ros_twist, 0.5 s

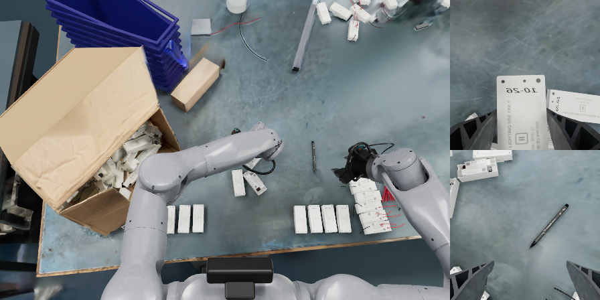R 394 -347 199, 38 31 -87, 64 -77 0, 61. L 476 -43 105, 26 20 -95, 78 -62 8, 38. Camera 50 34 1220, 36 -1 -93, 0 -100 1

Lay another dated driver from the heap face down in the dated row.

right_twist: {linear: {x: 0.000, y: -0.002, z: -0.001}, angular: {x: 0.00, y: 0.00, z: 0.00}}
right_gripper: {position: 0.062}
left_twist: {linear: {x: 0.000, y: 0.002, z: 0.000}, angular: {x: 0.01, y: 0.00, z: 0.00}}
left_gripper: {position: 0.022}
